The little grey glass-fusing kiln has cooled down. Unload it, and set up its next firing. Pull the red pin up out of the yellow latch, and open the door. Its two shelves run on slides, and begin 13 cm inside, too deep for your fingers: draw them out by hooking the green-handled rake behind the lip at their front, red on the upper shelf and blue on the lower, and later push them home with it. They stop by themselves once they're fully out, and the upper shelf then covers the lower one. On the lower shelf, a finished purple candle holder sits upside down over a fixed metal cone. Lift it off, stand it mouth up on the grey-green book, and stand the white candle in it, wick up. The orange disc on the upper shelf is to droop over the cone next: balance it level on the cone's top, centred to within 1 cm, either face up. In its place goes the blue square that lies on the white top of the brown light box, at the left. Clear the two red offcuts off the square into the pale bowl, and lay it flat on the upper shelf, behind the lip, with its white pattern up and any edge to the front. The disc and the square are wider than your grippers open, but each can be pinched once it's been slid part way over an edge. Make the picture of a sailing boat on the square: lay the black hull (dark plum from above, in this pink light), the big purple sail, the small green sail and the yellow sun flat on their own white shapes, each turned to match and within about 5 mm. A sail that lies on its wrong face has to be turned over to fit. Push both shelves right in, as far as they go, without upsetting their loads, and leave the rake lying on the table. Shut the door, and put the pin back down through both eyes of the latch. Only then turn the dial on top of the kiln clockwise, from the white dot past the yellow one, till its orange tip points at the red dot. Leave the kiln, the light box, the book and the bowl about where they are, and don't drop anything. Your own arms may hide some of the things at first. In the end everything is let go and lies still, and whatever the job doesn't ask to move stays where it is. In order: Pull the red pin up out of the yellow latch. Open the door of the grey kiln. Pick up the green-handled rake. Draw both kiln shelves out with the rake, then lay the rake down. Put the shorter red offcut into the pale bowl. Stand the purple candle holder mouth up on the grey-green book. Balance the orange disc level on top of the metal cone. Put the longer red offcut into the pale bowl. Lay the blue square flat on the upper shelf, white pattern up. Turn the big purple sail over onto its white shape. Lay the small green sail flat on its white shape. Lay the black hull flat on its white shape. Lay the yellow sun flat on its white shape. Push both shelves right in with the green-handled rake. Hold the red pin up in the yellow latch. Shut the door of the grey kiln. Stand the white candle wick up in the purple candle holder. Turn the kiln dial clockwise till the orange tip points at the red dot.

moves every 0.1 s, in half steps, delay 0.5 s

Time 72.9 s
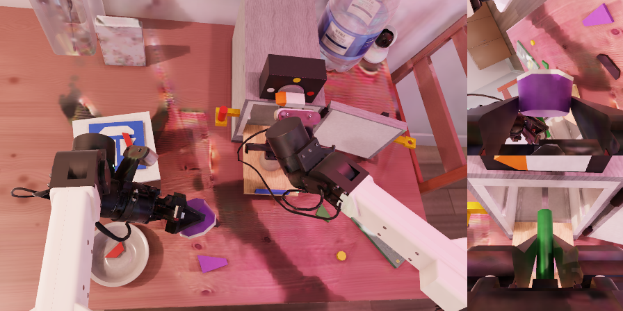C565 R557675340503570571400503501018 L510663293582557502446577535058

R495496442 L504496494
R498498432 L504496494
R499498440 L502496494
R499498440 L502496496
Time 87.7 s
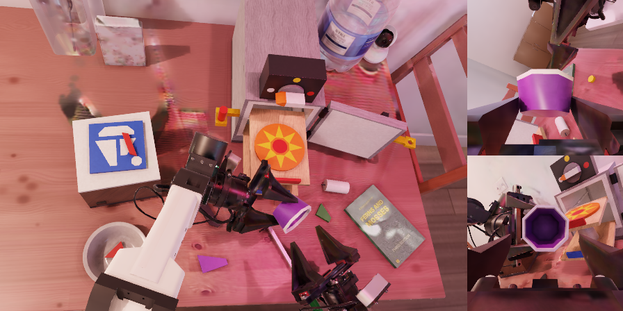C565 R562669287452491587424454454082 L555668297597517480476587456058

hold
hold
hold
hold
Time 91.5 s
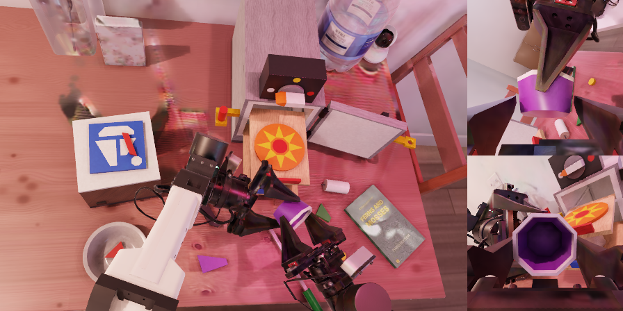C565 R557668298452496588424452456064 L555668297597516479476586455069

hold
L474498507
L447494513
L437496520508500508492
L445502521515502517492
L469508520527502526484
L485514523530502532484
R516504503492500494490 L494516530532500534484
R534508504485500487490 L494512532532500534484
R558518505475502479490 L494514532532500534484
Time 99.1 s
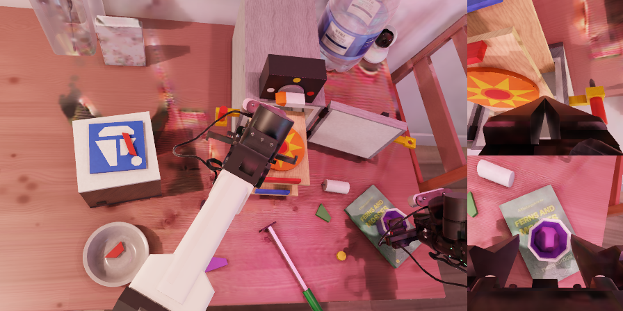C565 R626691301498587549404512475059 L539675337518579559404500529000

R471482522535470488500 L530498494
R469480522535470488500 L531500492
R469478522535468488500 L529502492
R469478522535468488500 L528504494
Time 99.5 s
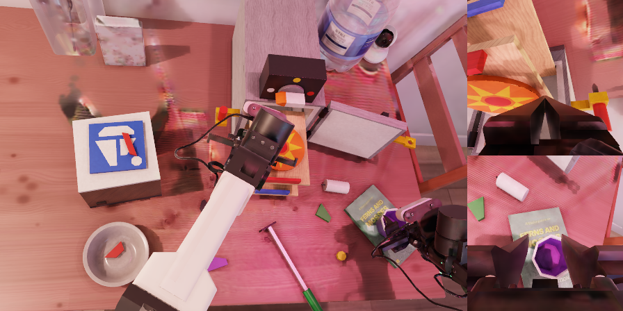C565 R621690304494577564412526460036 L540677337518579559404500529000

R467478520535468488500 L524504493
R465480520535468488500 L522504493
R465478518537466490500 L512502495
R465478518537466490500 L506502494
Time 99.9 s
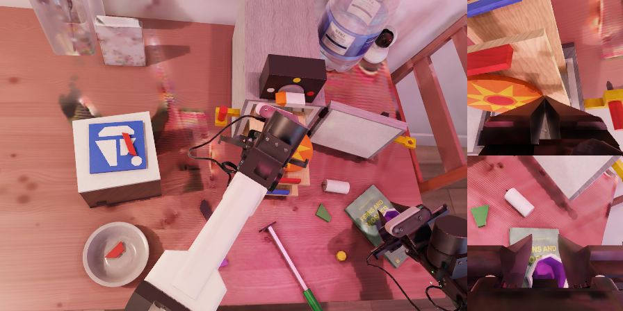C565 R617689307487564576423542452031 L545676337518578560404499529000

R467476518537468488500 L490478493
R469476516537468488500 L476456491
R469476514535468488500 L471438486
R467476514535468488500 L471434486
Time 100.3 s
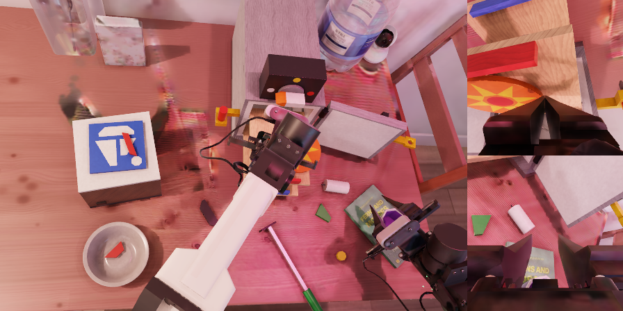C565 R611687311476550583437557448031 L549677336518578560404499529000

R467478514535468488500 L483462487
R469480512537468488500 L497488490
R469480510537468488500 L500502492
R469478510537468488500 L502500494
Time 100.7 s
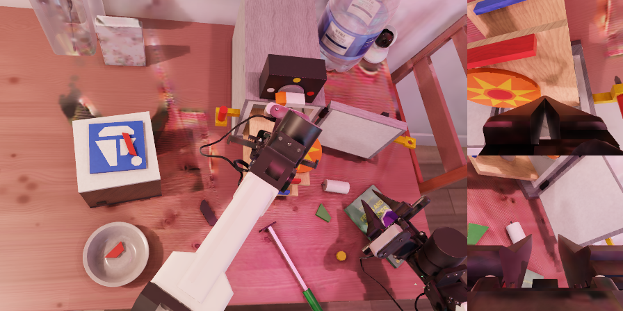C565 R606685314463535586452572449031 L548672336517578560404499529000

R469478510535468488500 L502502496
R469480508535468488500 L502502496
R470484506533468488500 L502502496
R470486506533468488500 L502502496
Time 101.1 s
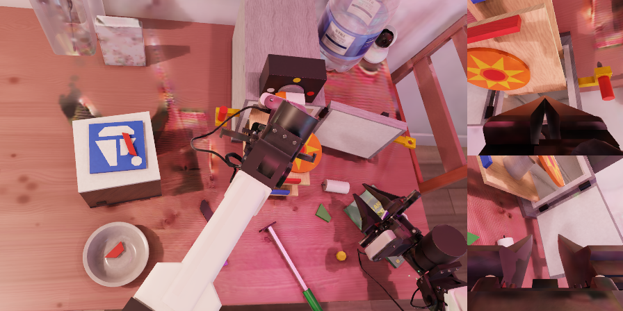C565 R600683316448523583468584457031 L544665335517578560404499528000

R472488504531470488500 L502500496
R476490503529472488500 L500502496
R482494501521478491500
R486496501516482493500
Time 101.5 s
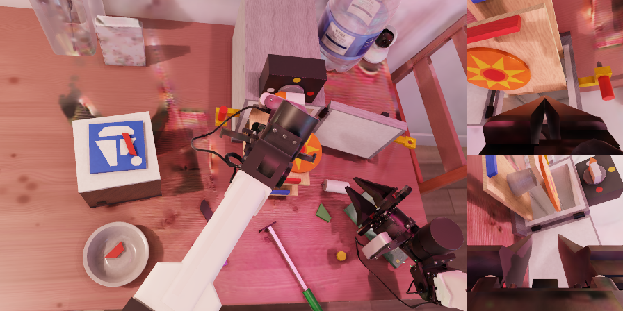C565 R594681319434511575482594470031 L544665335517578560404499528000

R486498501514484493500
R486498501514484493500
R492502500510488497500
R494502498508490496500
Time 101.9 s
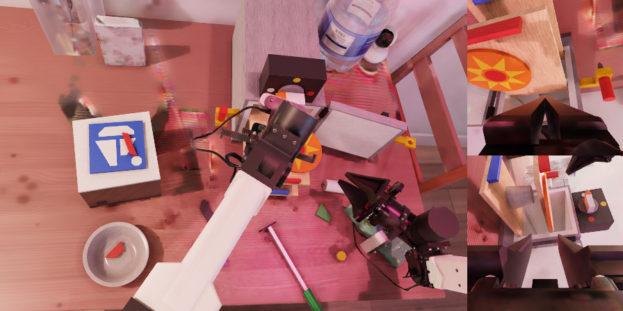C565 R589678321422503563493599486031 L544665334517578560404499528000

R492500500508490496500
R494502500504492496500
R498506498
R500506496
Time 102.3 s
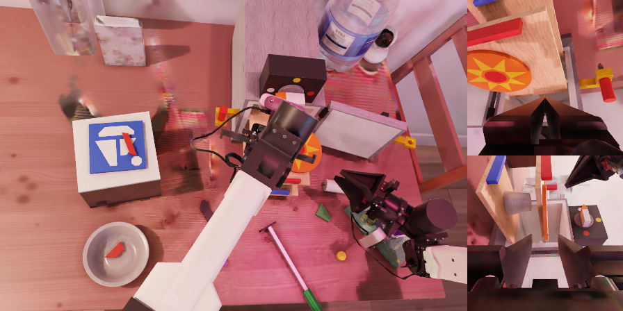C565 R587677322417501555498600496031 L544666334517579559404500528000

R500506498
R502504498
R502504498
R500506498
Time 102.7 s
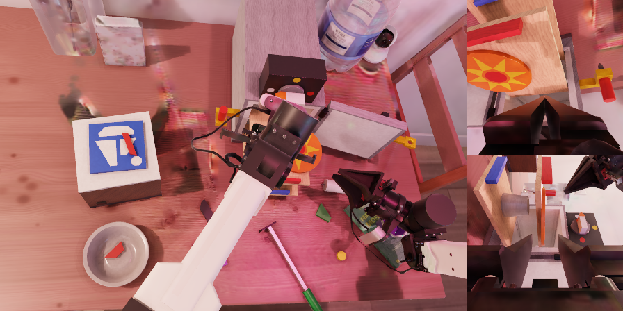C565 R585676322414499551500600502031 L544665334517579559404500529000

R500504498
R500504498
R500506498
R500506498
R500504498
R500504498
R486506507 L474502499496494500527
R473504518 L446504499492486500527
R471506522 L424506500488480499518
R475508519 L420508497486478499500
R479508517 L424510494486480499500
R481508513 L426510492486480499500
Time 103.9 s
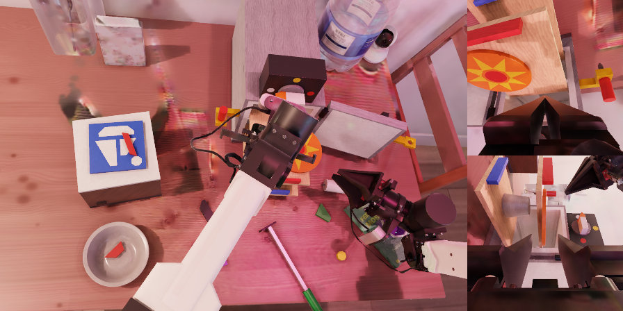C565 R585676323414500551501600502031 L544665334517579559404500528004

R483508511 L424510494484480499500
R485508511 L424510494484480499500
R485508511 L424510494486480499500
R485508509 L424508494486480499500
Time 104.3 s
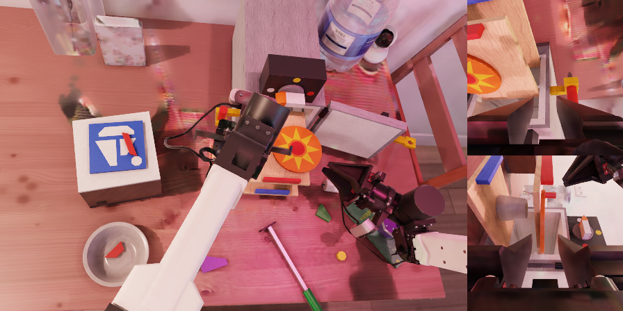C565 R579676326413500550501600502031 L530666334511582556401501517026

R485508509 L426506494486480497500
R490508505 L426506494486480497500
R496508502 L426510494486478499500
R500508500 L426512494484478499500
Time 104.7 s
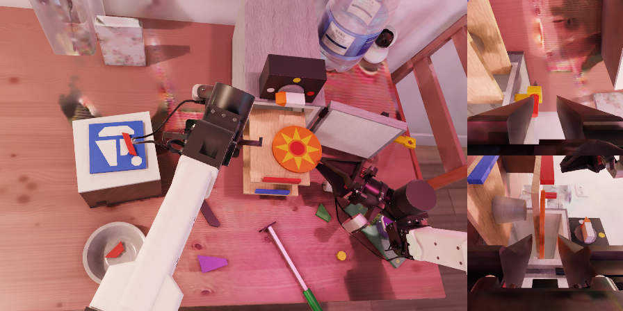C565 R576676328414500550501600502031 L516667334505587550400503504026

R502508500498500502469 L426512494484480499500
R502508500498500502469 L426512492484480499500
R502506500498500502483 L426512492486480499500
R500504500496500502495 L428512492486480499500
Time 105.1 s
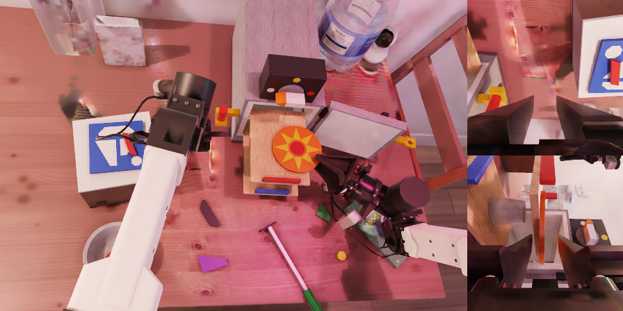C565 R574676330414500550501600502031 L501668333500590544400504491026

R500504500496500502495 L434510492486482499500
R502504500496500502495 L444510493486484499500
L456510492488488497500
L464508492490490497500
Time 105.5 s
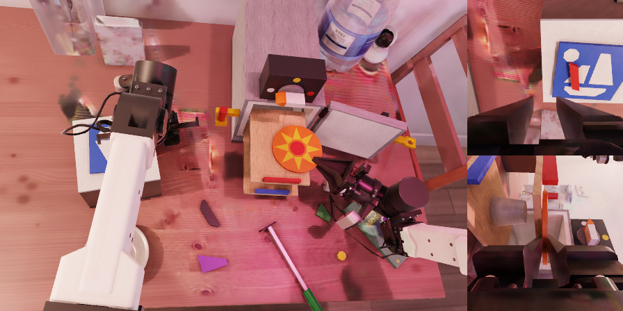C565 R574677330414499550501600502006 L486669333495593536402503478026

L472506494492492500500
L478508495492492500500
L482508493492494500500
L484506493494494500500
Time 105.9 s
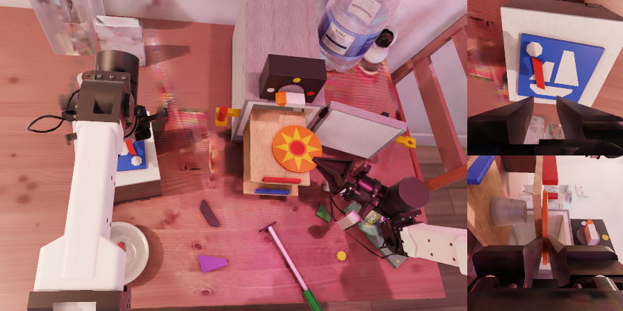C565 R574677330414499550500600502006 L474670333491595529405501467026

L484506495494494500500
L490506495496496500500
L498506496
L500506496
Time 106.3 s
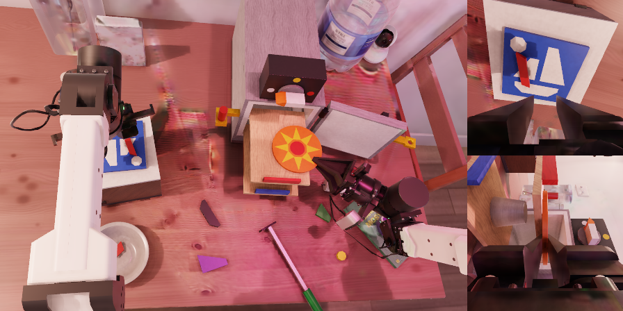C565 R574677330414499550500600501006 L469670333491596526407501463026

L500504496
R500494500 L500504496
R500488500
R500488500
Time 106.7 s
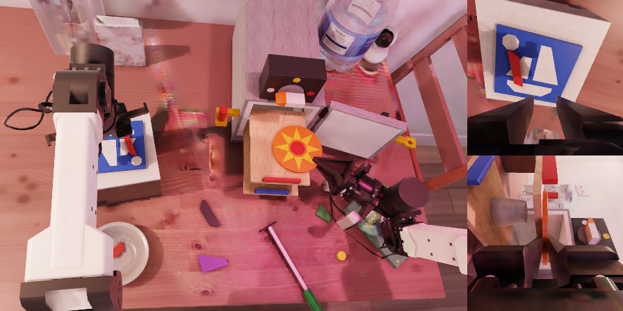C565 R574677330414499550500600501006 L466671332491597524408501461026

R498490500
R498492500
R498492500
R498492500
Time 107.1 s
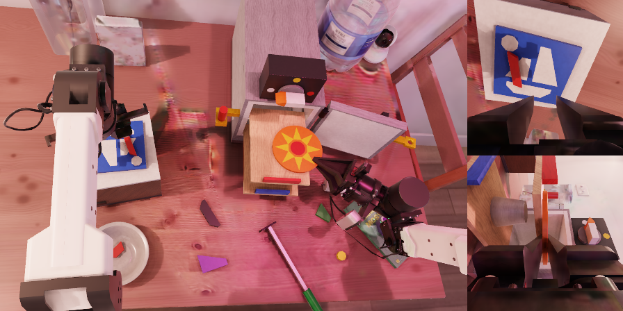C565 R574677330414500551500600500006 L466671332491597524408501461026

R498492500
R498492500
R498494498
R498496498
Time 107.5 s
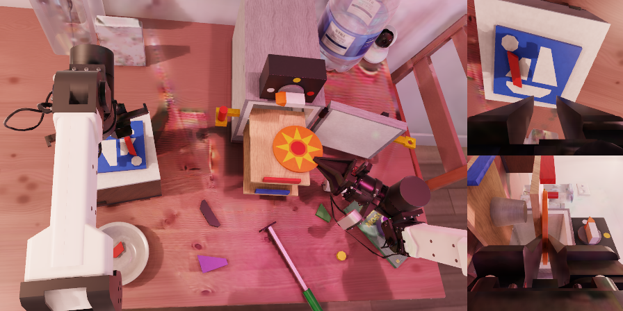C565 R574676330414501551500600499006 L466671332491597524408501461026

hold
hold
R526498493502504500495 L518508503
R553500487500510500495 L534518506
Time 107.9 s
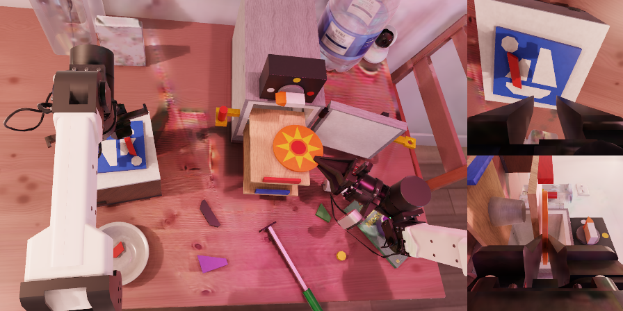C565 R574676330414500551500600500006 L466671332491597523408501460026

R573500486500512500495 L546522509
R573498484502512502494 L543520510502498500500
R547498489502506502495 L526510507
R541504490502504502495 L516514507
R549512489500504502495 L514522507
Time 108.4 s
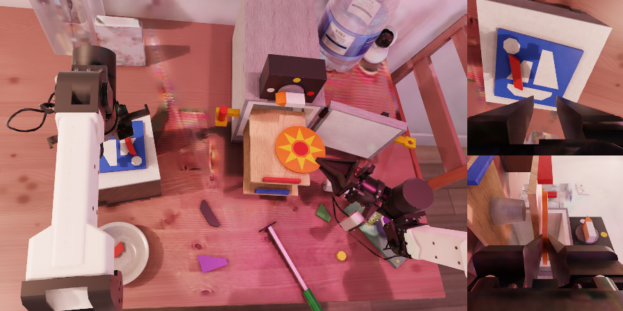C565 R577676329415500552500600500006 L468672332491597522408501460026

R539530492 L508524506
R514542497 L506522508
R482534499500494500495 L498510506
R470516504502492500495 L498498506
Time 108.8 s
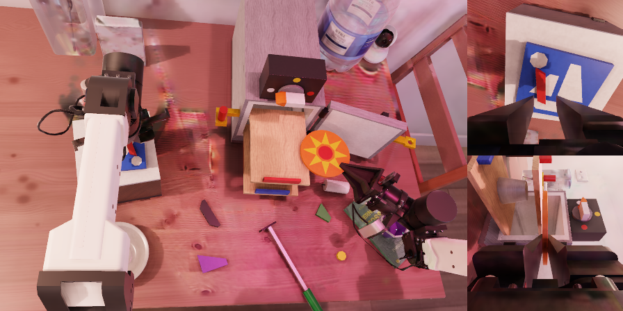C565 R589676327419499558499600500006 L476677333492597522408501461026

R476504505502494500495 L498498504
R488504501 L498498502502498502473
L498498502502498502473
L498498502502500502487
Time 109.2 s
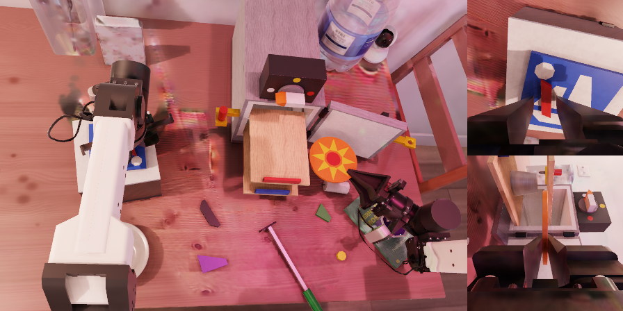C565 R594682326420499560499600500006 L477682333492597522408501460026

L498498502500500502490
R500504500 L498498502500500502490
L498498502500500502490
hold
